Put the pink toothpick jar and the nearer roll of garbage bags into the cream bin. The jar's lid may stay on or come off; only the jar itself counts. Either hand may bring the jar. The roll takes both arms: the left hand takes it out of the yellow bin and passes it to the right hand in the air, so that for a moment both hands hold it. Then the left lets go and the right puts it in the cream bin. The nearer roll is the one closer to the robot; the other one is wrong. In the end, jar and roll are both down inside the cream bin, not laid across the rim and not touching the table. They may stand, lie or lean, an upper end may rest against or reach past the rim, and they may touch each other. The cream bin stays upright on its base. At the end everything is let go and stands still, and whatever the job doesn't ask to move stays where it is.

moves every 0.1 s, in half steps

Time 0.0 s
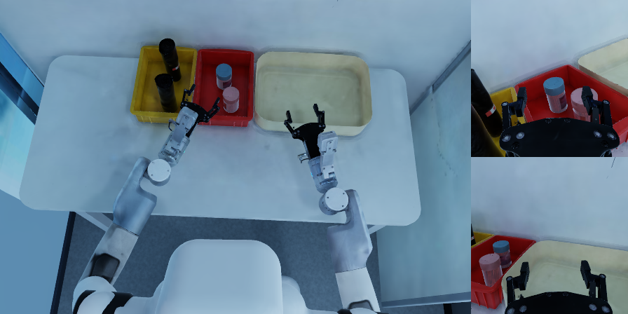C569 R550748380475494597597497525071e581756236 L483752395544497590588519457070e419756263

L483506483496498499500
L467510467492496497500
L451516454488494498500
L446518450486494497500
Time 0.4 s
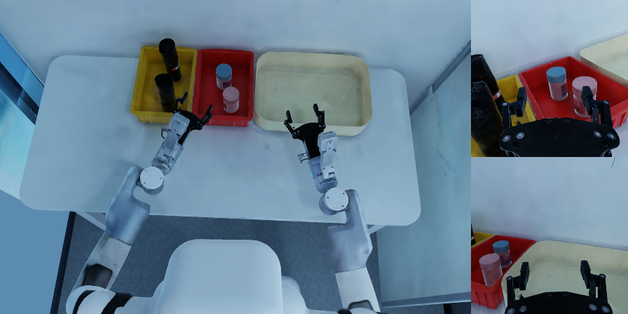C569 R550748380475494597597497525071e581756236 L477754388542502591590514458070e415755256

L448516455488494498500
L442518466488494498500
L434522476486492497500
L434522482486492497500
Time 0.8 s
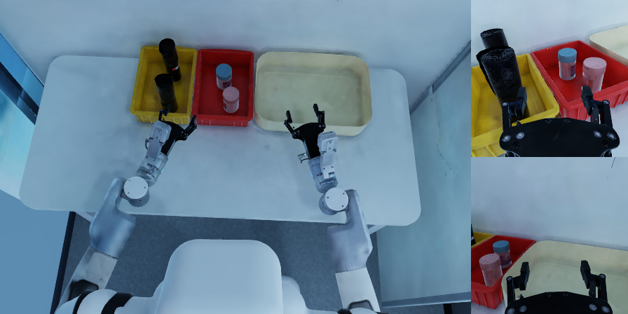C569 R550748380475494597597497525071e581756236 L465758382538510592592508461070e410753248

L441520498486494497500
L446516512488494498500
L451512518492494499500
L460510517494496500500
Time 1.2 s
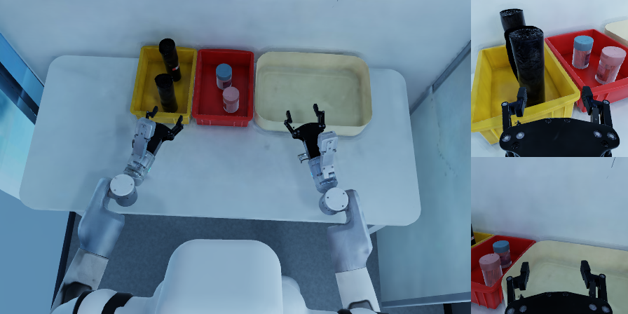C569 R550748380475494597597497525071e581756236 L456762384535516592593503464070e407751247

L472506511496496501500
L479504511496498499500
L483502513496498499500
L480502514
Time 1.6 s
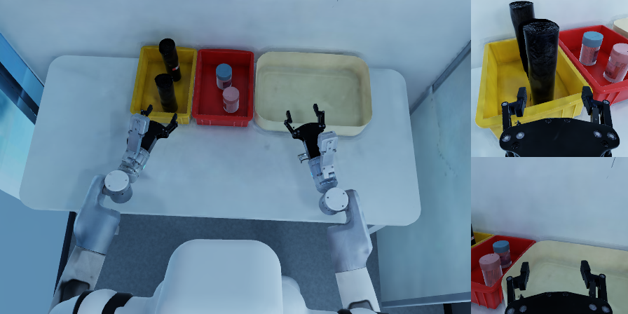C569 R550748380475494597597497525071e581756236 L452763386534519592594501465070e407751248

L484500513498498499500
L485502512
L485502512498498499500
L485502512
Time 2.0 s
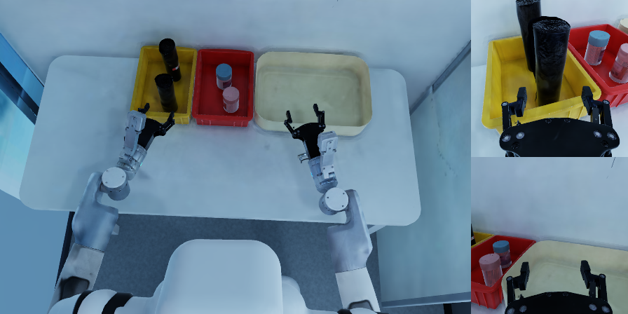C569 R550748380475494597597497525071e581756236 L449764388533520592594500466070e407751249

L491500507
L494498504
L497498503
L497498501
L497498501
L497498501
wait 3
L505504521
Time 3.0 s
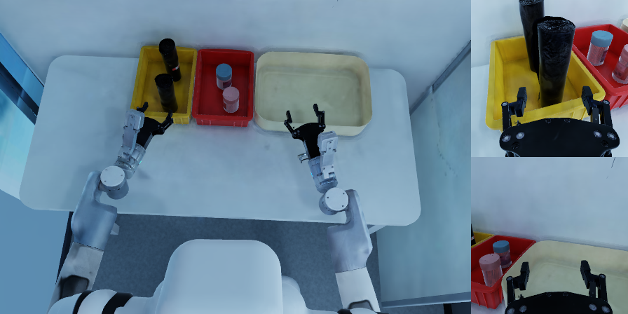C569 R550748380475494597597497525071e581756236 L448764389533520592594500467070e407751251

L512508543
L520508550
L520506545
L517506536
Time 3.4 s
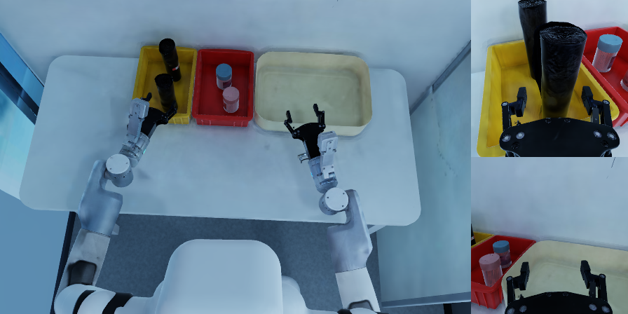C569 R550748380475494597597497525071e581756236 L451766398532520592594500467070e410752259

L513506528
L511504517
L510504512
L510504512
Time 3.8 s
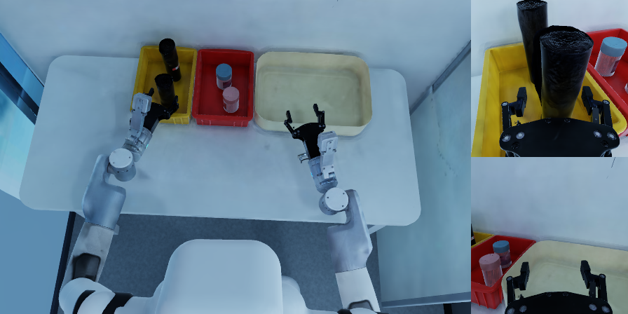C569 R550748380475494597597497525071e581756236 L452766401532520592594500467070e412752262

L510506514
L510504514
L512504513
L512504513
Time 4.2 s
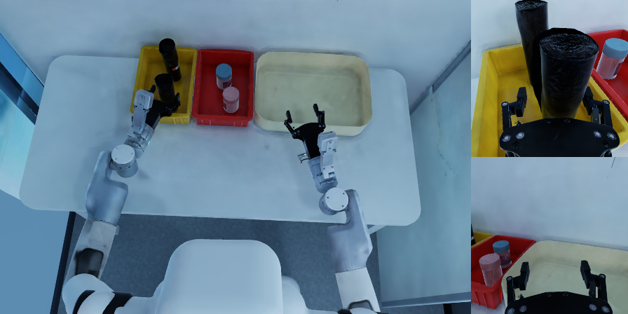C569 R550748380475494597597497525071e581756236 L453767405532520592594500467070e413753265

L509504505498500499460
L506502500498500499460
L504500499500500500460
L504500499500502500460
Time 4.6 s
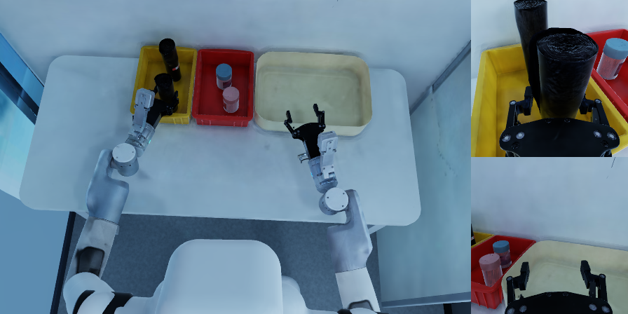C569 R550748380475494597597497525071e581756236 L453767405532521592594500467055e414753266

L504500499500502500460
L504500499500500500460
hold
hold
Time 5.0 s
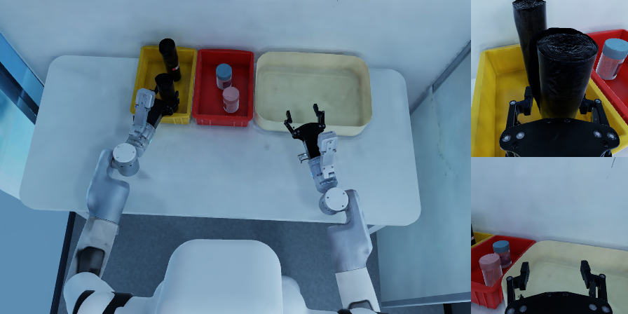C569 R550748380475494597597497525071e581756237 L453767405532521592594500467054e414753266

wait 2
R482490504496498499500 L500472500
R464480506494494498500 L500446500
R448464509494492498500 L495420502
R445462510492492499500 L494416504
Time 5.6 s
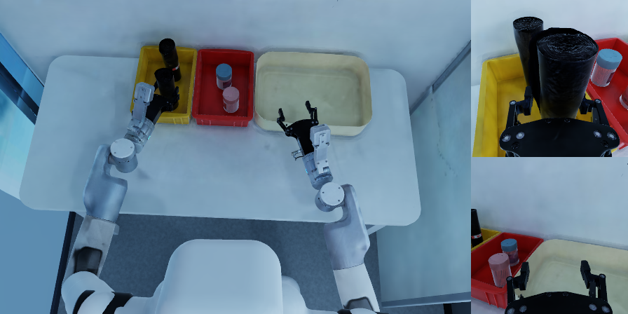C569 R543746381471500596596497529071e580756239 L454758405533522592594499466054e413752267

R443458509494492500500 L497414503
R466470507 L497444503
R463470508496494499500 L516450502504506501490
R452470510492492497500 L534452500500510500490
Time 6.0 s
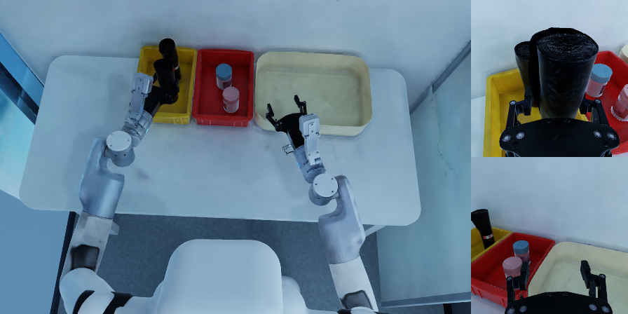C569 R535741382467506594594497533071e579756245 L457748405535522591593500464054e412750269

R441456510494490500500 L545440499503512499490
R443460509494492500500 L558460500503514499490
R443458509494492498500 L569482498502518501490
R441458510494492498500 L576494496500520500490
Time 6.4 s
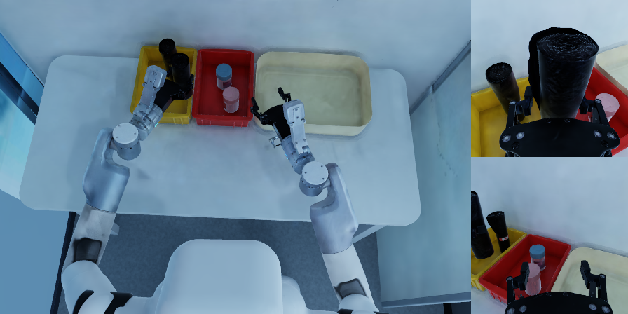C569 R524735384462513592592498538071e576756253 L469741404545521587589500454054e413749274

R465468508497494501500 L542498501500510500490
R464470506497494501500 L544496501500510500490
R457472508492494497500 L559498500500514500490
R443462509492492499500 L575496498503518499490
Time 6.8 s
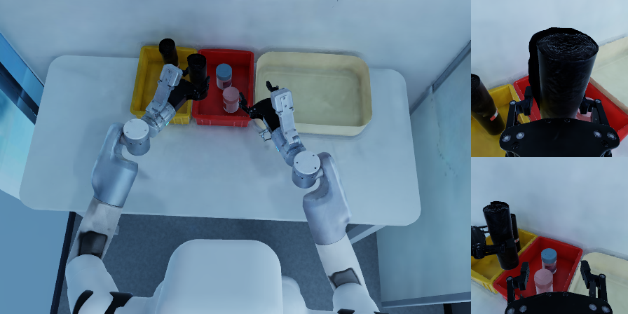C569 R516730385458518589591499542071e573755260 L481741403554521582584500445054e415749278

R465470508497494501500 L545498499503512499490
R475478506498496499500 L543498499500512500490
R477488504 L549498499500512500490
R473482505498496499500e502488529 L556496499500514500490
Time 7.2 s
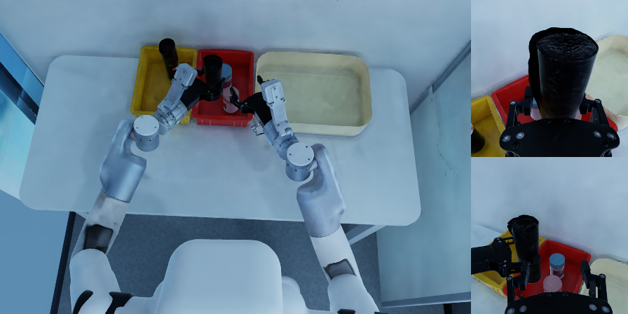C569 R510726386456520588589500545071e570754266 L491741402561521576578500438054e418748282

R479488505e510488525 L545498499500510500490
R492492505499498497500 L526496503502506501490
R497498501 L523496500501506498490
L521498501500506500490
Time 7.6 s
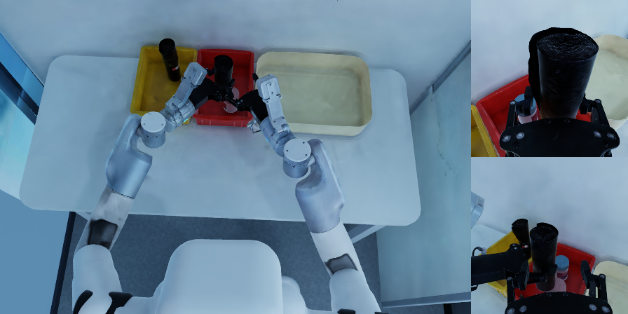C569 R508725387455521587589500546071e571752269 L497741402565521573575500433054e420747284

L521496501
L516496502500504500490
L515498501
Re515494505 L515500501501504498490
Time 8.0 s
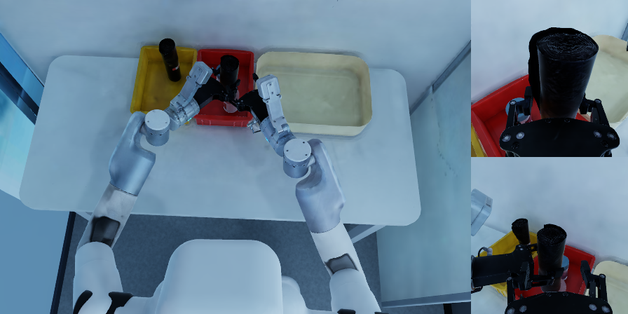C569 R508725387455521587589500546071e571752269 L501741402567521571573500431054e421747286

Re517494506 L515498501
L510498502500502500490
L506498502
hold
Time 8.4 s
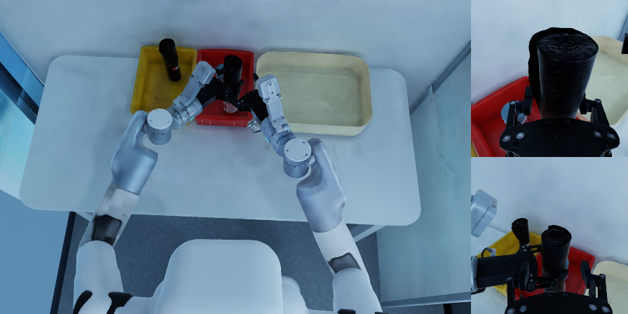C569 R508725387455521587589499546071e573752270 L503741402568521570572500430054e422746287

hold
hold
hold
hold
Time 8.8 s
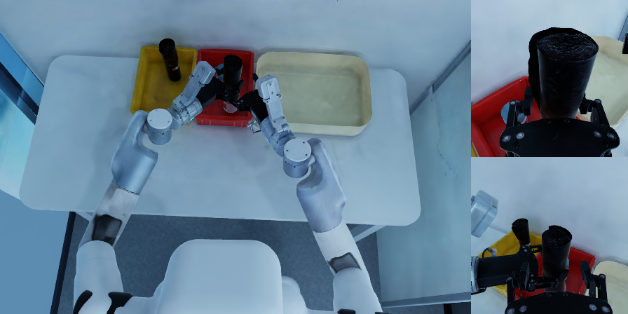C569 R508725387455521587589500546071e573751270 L503741402568521570572500430054e422746287

hold
R492506523
R484512543
R478512547
R479508539
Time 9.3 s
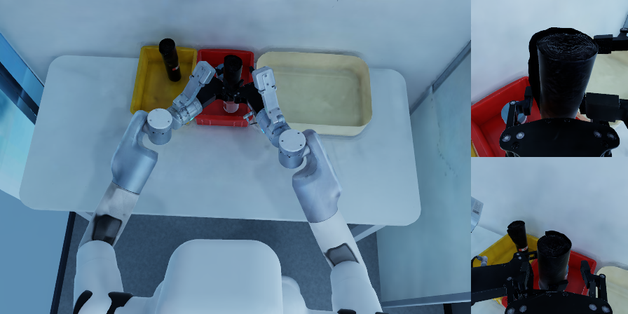C569 R506727394455521587589500546071e571749274 L503741402568521570572500430054e422746287

R482506532
R484506526
R488502517e506488519
R489502513e511486517
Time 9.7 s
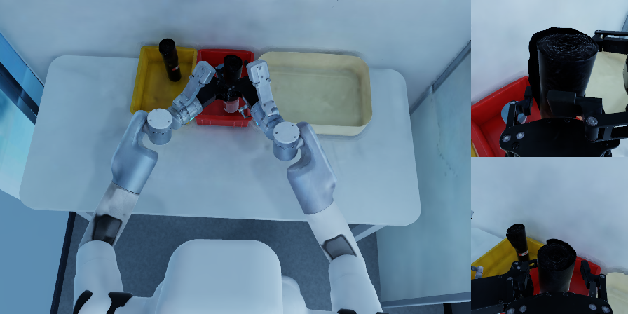C569 R503728399455521587589500546071e570747278 L503741402568521570572500430054e422746287

R495504515
R495504515
R493504512
R490502511
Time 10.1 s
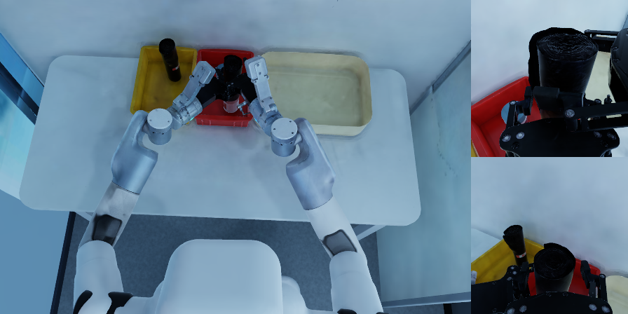C569 R502729402455521587589500546071e570746281 L503741402568521570572500430054e422746287

R490502511
R493500508499500502460e507490511
R495500502500500500460e510492508
R502502501501500498460
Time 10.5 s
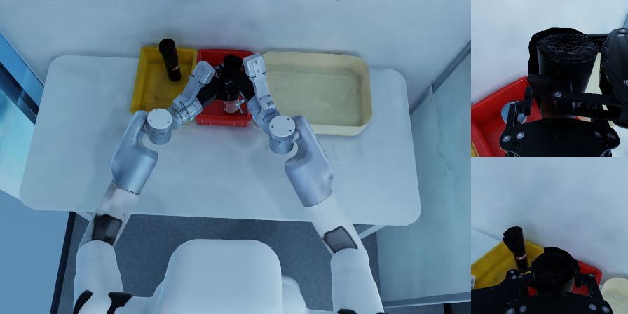C569 R501729403455521587589500546046e571745282 L503741402568521570572500430054e422746287

R498502499500498500460
R498502499500498500460
R498502499500500500460
hold
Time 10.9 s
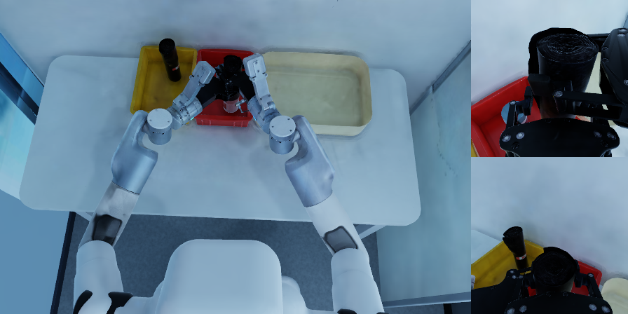C569 R501729403455520587589500546045e571745282 L503741402568521570572500430054e422746287

hold
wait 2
L501498498500500500517
L501498498500500500517
L500498500502500501514
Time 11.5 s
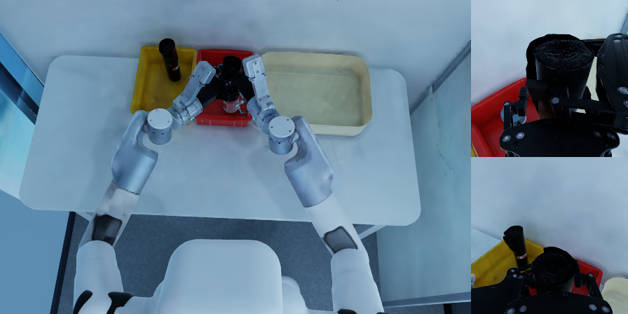C569 R501730403455521587589500546045e571745282 L503740402569521570571500430068e422746287

L497504501
R502496501 L497506501
L498506499
L500504500
R524496517500504500490 L480506480
R549498535500508500490 L461508460497500501500
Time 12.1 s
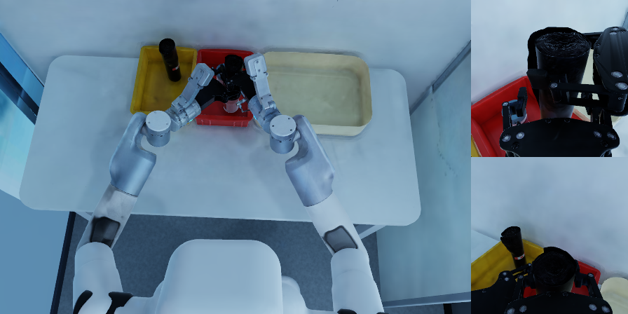C569 R503729405456521588590500545045e571744282 L501741400568521570572500430069e420747285

R569498532500510500490 L460520464491498507500
R577500517500512500490 L473530475485498512500
R579500510500512500490 L480532480484496513500
R554502505500506500490 L485520488490496509500
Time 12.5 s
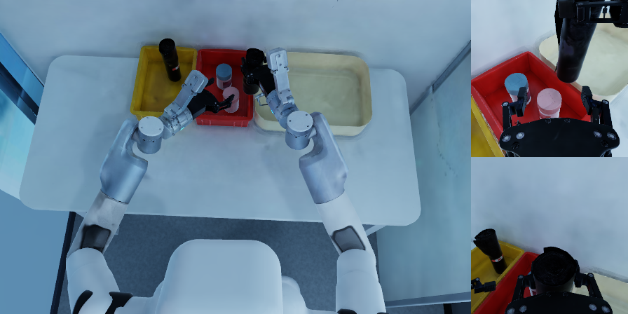C569 R517729409463521591593500538045e576744281 L495747395565533569573499432069e416747282

R554502503500506500490 L496520494490498509500
R562500499500508500490 L498530499486498514500
R578500501500512500490 L501532503484496515500
R554502498500508500490 L504518501490498509500
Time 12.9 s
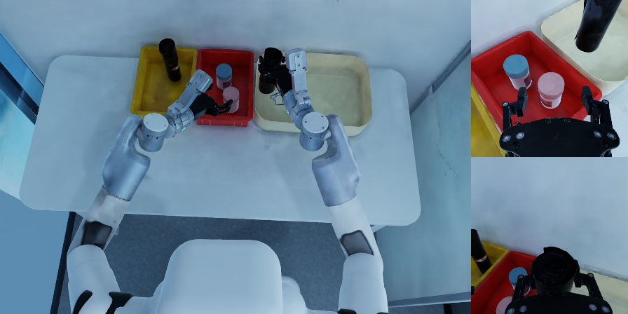C569 R529729409468520593595500532045e580744279 L494754394559546566575499434069e416746284

R554502498498508499490 L506520500490498509500
R565502498498508499490 L502532501484498513500
R580500502501510498490 L506532502484498513500
R556502499501508498490 L503518503490498509500
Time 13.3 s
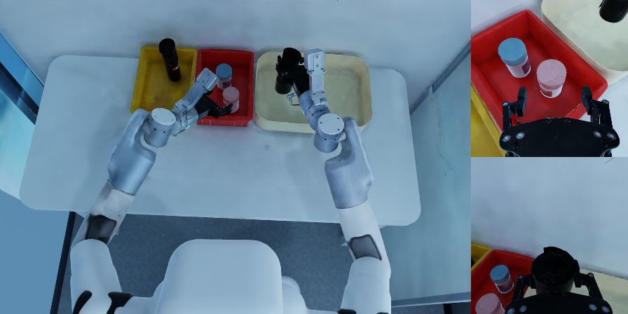C569 R542729409474521594596500527045e584744276 L494760394554557562576499435069e419744288

R554500498500508500490 L504514501493498508500
R565500498500508500490 L501516503493498508500
R581502500500510500490 L504518501491498507500
R553502500500508500490 L504512501493498506500
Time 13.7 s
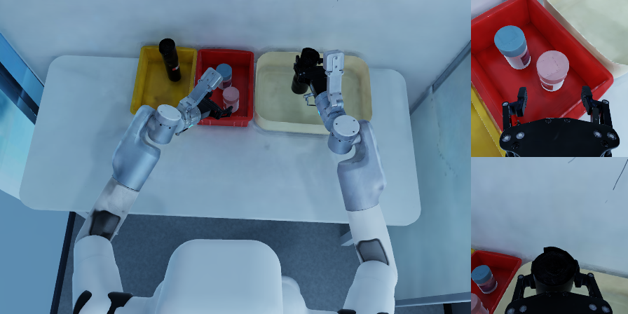C569 R554729409480521596598500521045e588744273 L494764394549564559577500437069e420743290

R551504500500508500490 L506502502e494488511
R562508499500508500490 L504498501e488488509
R581510500500510500490 L497498503
R556510499500508500490
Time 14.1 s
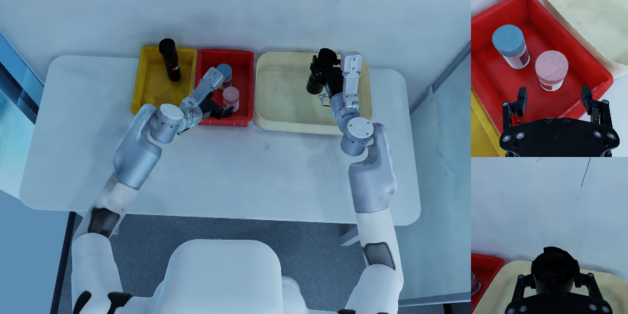C569 R566730409485520597599500515045e591744271 L494764394548564559577500437069e420742291

R543530499498506499490
R541550498498506499490
R554566498498508499490
R532568499 Le488490504
